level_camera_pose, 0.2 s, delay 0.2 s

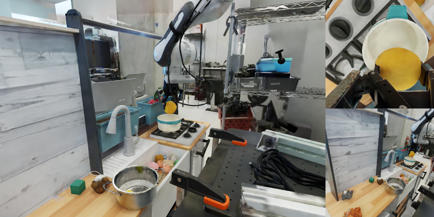R 37 234 908, -2 100 9, -95 1 -32, 55. Camera 382, 0 25 97, 100 0 0
R509558477498600509405501468055

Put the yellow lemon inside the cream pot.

R508558477498600509405501468014
